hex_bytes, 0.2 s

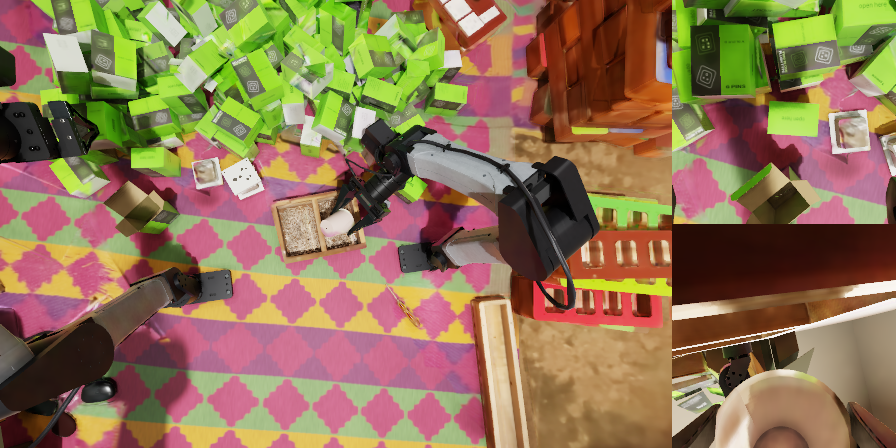R 63 623 66, -66 43 -62, 60 -20 -78, 56. L -384 428 172, -6 90 42, 99 0 14, 98. Camera 720, 7 99 9, 100 -7 0

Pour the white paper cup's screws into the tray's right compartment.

81C8117FB8257CF822733800800800800800800000
